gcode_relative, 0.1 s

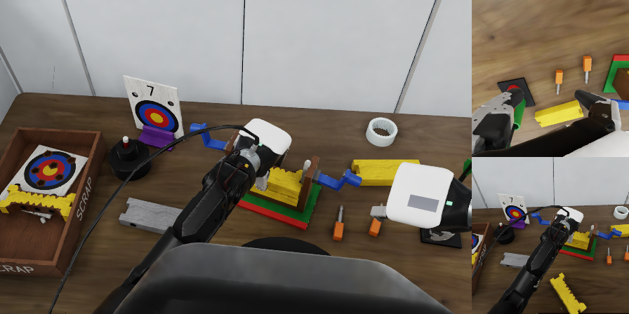R 357 -247 176, 22 -8 -97, 36 93 0, 63, tips -5 98 187, -5 180 181, -14 122 115, -33 124 111, -52 128 109. L 521 -33 79, 6 -13 -99, 86 -49 12, 45, tips 10 110 183, 8 174 178, 17 123 114, 36 124 110, 55 128 108. Camera -3 21 815, 61 2 -79, 4 -100 0

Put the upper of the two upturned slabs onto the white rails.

T1 G91 G1 X0.0 Y0.0 Z0.0 A0.0 B0.0 C0.0 S67.7
T2 G91 G1 X0.0 Y0.0 Z0.0 A0.0 B0.0 C0.0 S24.1
